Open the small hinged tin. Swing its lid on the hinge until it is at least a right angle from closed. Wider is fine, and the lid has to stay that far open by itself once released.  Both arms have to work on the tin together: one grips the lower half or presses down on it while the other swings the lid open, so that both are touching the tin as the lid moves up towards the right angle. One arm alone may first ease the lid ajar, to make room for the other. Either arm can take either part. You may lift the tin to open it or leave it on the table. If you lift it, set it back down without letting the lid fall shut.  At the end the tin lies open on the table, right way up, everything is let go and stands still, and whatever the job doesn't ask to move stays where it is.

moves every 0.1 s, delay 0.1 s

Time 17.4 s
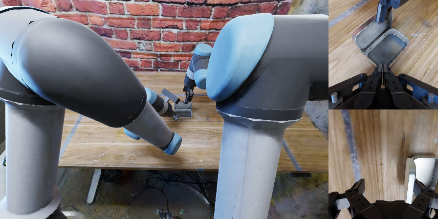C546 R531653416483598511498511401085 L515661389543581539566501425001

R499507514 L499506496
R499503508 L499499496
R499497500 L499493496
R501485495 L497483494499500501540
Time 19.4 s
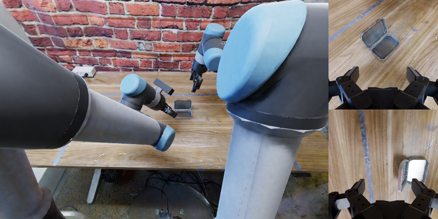C546 R539634417483598510498510401085 L507642381543582538566500425085

hold
hold
hold
hold
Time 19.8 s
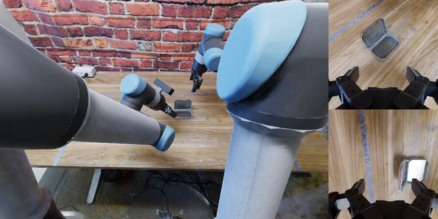C546 R539634417483598510498510401085 L507642381543582538566500425085

hold
hold
hold
hold
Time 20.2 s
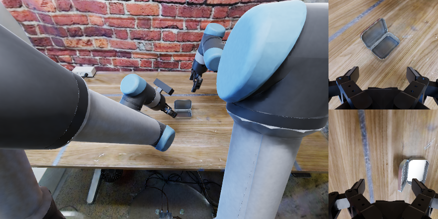C546 R539634417483598510498510401085 L507642381543582538566500425085

done
